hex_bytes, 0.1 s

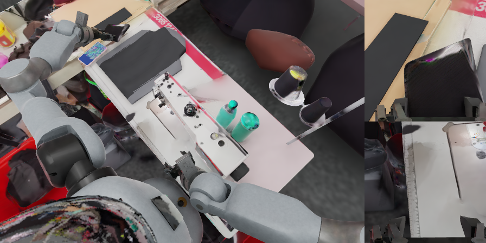R -34 838 168, -33 81 48, 82 0 57, 66. L -380 932 846, 31 71 63, 89 0 -45, 63. Camera 1069, 0 94 35, 100 0 0

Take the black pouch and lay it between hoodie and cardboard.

8008008008008008005827DF7FB82D80080080099E
